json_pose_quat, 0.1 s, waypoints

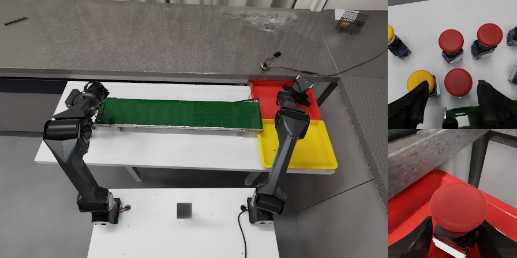R 547 -585 34, 53 -70 -48, -80 -60 1, 44. L 371 427 115, 10 59 -80, 98 -19 -2, 48. Camera -153 -37 896, 50 0 -87, -1 -100 0
{"right": {"position": [0.547, -0.585, 0.034], "rotation": [0.233, 0.771, -0.379, 0.456], "gripper": 0.044}, "left": {"position": [0.371, 0.427, 0.115], "rotation": [0.210, -0.734, -0.600, -0.237], "gripper": 0.048}}

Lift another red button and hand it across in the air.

{"right": {"position": [0.547, -0.585, 0.030], "rotation": [0.231, 0.772, -0.379, 0.455], "gripper": 0.012}, "left": {"rotation": [0.209, -0.730, -0.606, -0.236]}}
